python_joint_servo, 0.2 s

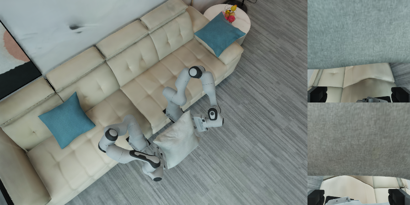R joints 105 -44 84 -140 -6 88 102, -304 -206 716, 65 63 -43, 55 0 83, 78. L joints -101 -51 -85 -138 2 88 -6, -313 200 721, 65 -63 -42, -55 -1 -83, 78. Camera -700 583 2792, 34 -28 -90, -64 -77 0
right.servo_j([1.830, -0.767, 1.462, -2.437, -0.102, 1.534, 1.788])
right.gripper.move(0.078)
left.servo_j([-1.769, -0.897, -1.486, -2.409, 0.039, 1.538, -0.113])
left.gripper.move(0.078)

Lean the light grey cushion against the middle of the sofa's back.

right.servo_j([1.944, -0.803, 1.223, -2.450, -0.226, 1.481, 1.706])
left.servo_j([-1.861, -0.915, -1.262, -2.427, 0.165, 1.500, -0.031])
